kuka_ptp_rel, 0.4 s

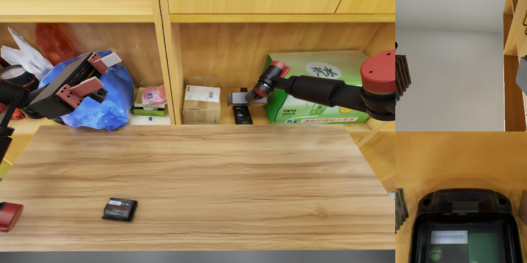R joints -6 99 -39 -27 88 37 53, 758 -199 -13, 66 0 -75, 1 -100 1, 70. L joints 39 69 -66 -78 -147 72 -110, 419 167 366, -21 -87 44, 98 -20 7, 70. Torso joints 417. Base. Head 0 50. Camera 108 -2 559, 64 0 -77, 0 -100 0

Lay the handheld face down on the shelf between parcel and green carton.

R: PTP_REL {A1 10.74, A2 -3.40, A3 -2.95, A4 -16.52, A5 -1.73, A6 2.72, A7 11.74}
L: GRIP(70.0)
